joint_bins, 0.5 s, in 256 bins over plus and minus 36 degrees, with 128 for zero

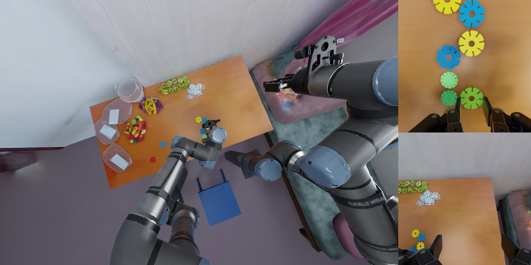R joints -73 -54 -111 -76 81 17, 378 -368 432, 50 0 -87, -3 -100 -1, 88. L joints -131 -103 -123 -44 90 -42, 262 -104 36, 0 0 -100, 0 -100 0, 36. Camera 249 -14 890, 9 -3 -100, -35 -94 -1

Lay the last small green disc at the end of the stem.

128 128 128 128 128 128 255 170 167 76 141 128 170 104
